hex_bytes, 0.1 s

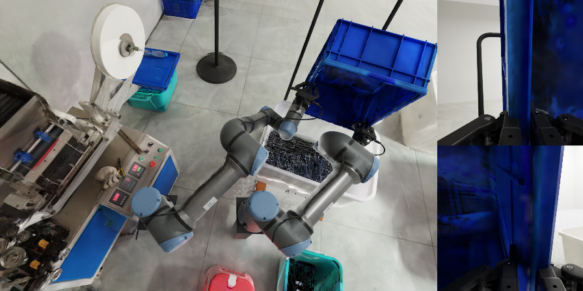R 871 1072 717, 56 -7 83, 83 5 -56, 14. L 493 862 822, 49 -24 84, 87 2 -50, 7. Camera 1778, 2 89 46, 100 -2 0

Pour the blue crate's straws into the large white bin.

7FB7C47CE7F87A97F1FEE8077C181A80A7AD803FFC
